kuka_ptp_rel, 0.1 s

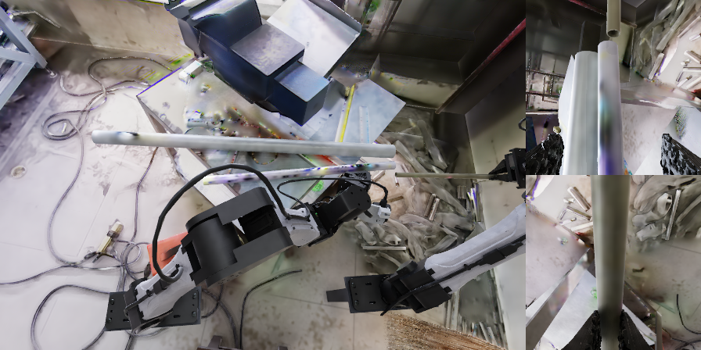R joints -57 128 104 -64 -13 36, 272 -629 42, 22 8 -97, -97 7 -21, 13. L joints -69 131 73 36 -19 62, 265 -252 47, 61 -70 -36, -49 2 -87, 62. Camera -1 54 699, 42 -6 -90, -6 -100 3

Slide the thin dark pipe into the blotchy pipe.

R: PTP_REL {A1 -0.38, A2 1.45, A3 2.45, A4 -1.38, A5 0.11, A6 -0.40}
R: GRIP(0.0)
L: PTP_REL {A1 -0.39, A2 2.92, A3 3.99, A4 -1.14, A5 -0.22, A6 0.12}
L: GRIP(60.6)
